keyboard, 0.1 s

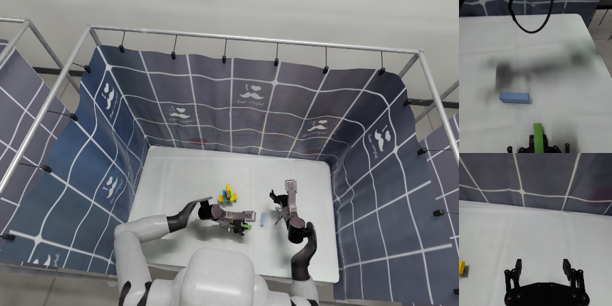R 256 1130 400, -3 60 80, 100 0 4, 71. L 93 1243 271, 63 77 -6, -11 1 -99, 14. Camera 1272, 1 88 47, 100 -2 0

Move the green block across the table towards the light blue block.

L> d1 f2 x14
